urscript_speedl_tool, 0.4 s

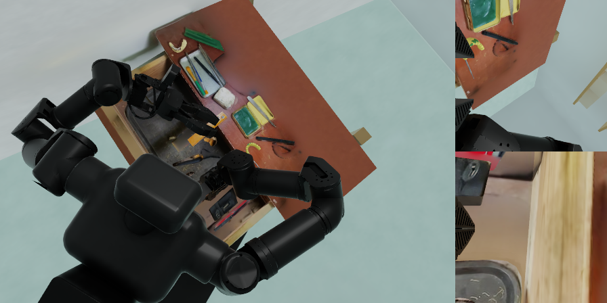R -84 1461 -34, -23 92 -32, -64 11 76, 0. L -48 1211 179, 86 30 -40, -9 -69 -72, 48. Camera 1539, 0 100 8, 100 0 0

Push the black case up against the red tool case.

speedl(in_tool([-0.032, -0.024, 0.030, 0.73, -0.30, 0.24]), a=5) # right
rq_move(255) # right
speedl(in_tool([0.098, -0.009, -0.028, 0.00, 0.00, -0.01]), a=5) # left
rq_move(140) # left
